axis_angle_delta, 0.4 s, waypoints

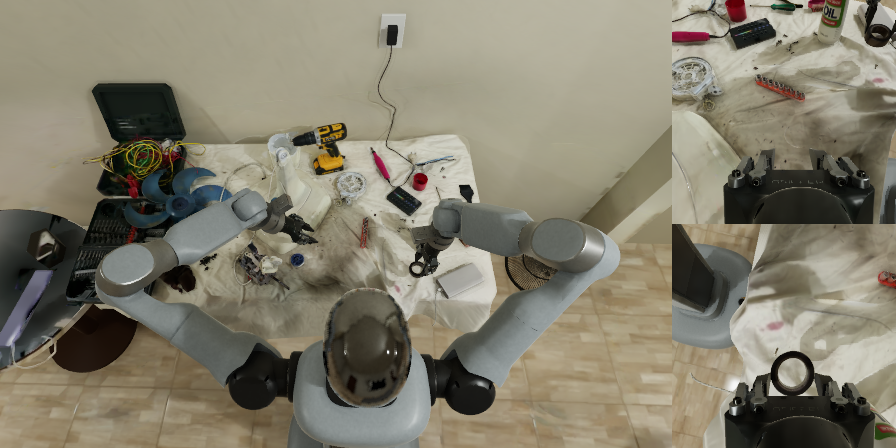R 386 -200 81, -3 14 -99, 98 21 0, 52. L 474 137 131, 19 -54 -82, -94 -34 1, 42. Camera -160 33 1273, 51 3 -86, 2 -100 -2

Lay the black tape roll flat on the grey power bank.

right position: -0.1 -14.0 -0.6; rotation: 0.26 0.12 0.96 14.6; gripper: 1.1
left position: 0.0 0.0 0.0; gripper: 4.2
